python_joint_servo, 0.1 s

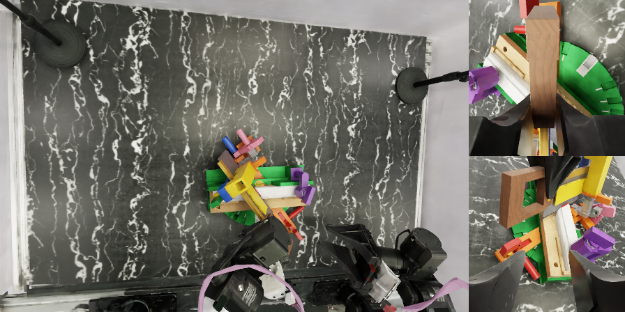R joints -5 64 30 -24 -80 -84, 226 -160 145, 17 97 -15, 89 -9 45, 49. L joints -43 98 72 -39 33 100, 251 -23 111, -13 -64 -75, -53 69 -50, 18. Camera 458 179 723, -6 -18 -98, 2 -98 18
right.servo_j([-0.087, 1.117, 0.524, -0.413, -1.394, -1.462])
right.gripper.move(0.049)
left.servo_j([-0.757, 1.709, 1.250, -0.683, 0.581, 1.742])
left.gripper.move(0.018)

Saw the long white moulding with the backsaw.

right.gripper.move(0.048)
left.servo_j([-0.850, 1.689, 1.216, -0.628, 0.539, 1.648])
left.gripper.move(0.000)
